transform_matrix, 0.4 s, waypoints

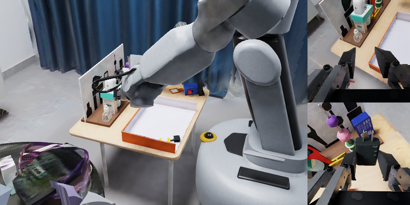R 442 -153 142, 75 -14 -65, -41 -87 -29, 34. L 386 272 213, 52 -62 -59, -83 -53 -18, 34. Camera -54 1102 756, 32 -80 -51, -93 -36 -1
right matrix: 0.525 -0.407 0.748 0.442 -0.478 -0.867 -0.136 -0.153 0.704 -0.286 -0.650 0.142; gripper: 0.034
left matrix: 0.206 -0.828 0.522 0.386 -0.578 -0.533 -0.617 0.272 0.789 -0.175 -0.588 0.213; gripper: 0.034

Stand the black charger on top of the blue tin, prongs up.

right matrix: 0.385 -0.114 0.916 0.519 -0.158 -0.986 -0.056 -0.171 0.909 -0.123 -0.398 0.152; gripper: 0.024
left matrix: 0.206 -0.828 0.522 0.386 -0.578 -0.533 -0.618 0.272 0.790 -0.175 -0.588 0.213; gripper: 0.035
